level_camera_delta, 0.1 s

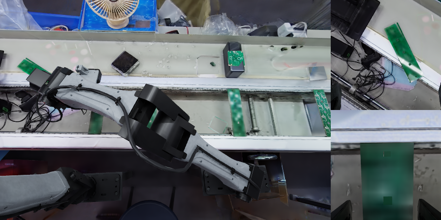R -229 569 221, -1 95 32, 100 1 0, 66. L -466 342 246, -28 86 42, 83 0 55, 95. Camera 682, 3 95 31, 100 -3 0

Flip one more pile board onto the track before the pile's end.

R502469500501500500514 L500500500500500500501
